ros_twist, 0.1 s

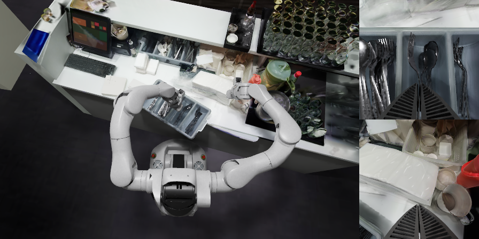R 610 -347 215, 43 0 -91, -1 -100 -1, 0. L 532 7 119, 17 -14 -97, -55 -83 2, 4. Camera -49 8 1393, 37 -1 -93, 2 -100 1

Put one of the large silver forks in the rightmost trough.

right_twist: {linear: {x: 0.000, y: 0.000, z: 0.000}, angular: {x: 0.00, y: 0.00, z: 0.00}}
right_gripper: {position: 0.000}
left_twist: {linear: {x: 0.004, y: -0.007, z: 0.016}, angular: {x: 0.02, y: 0.18, z: -0.03}}
left_gripper: {position: 0.000}
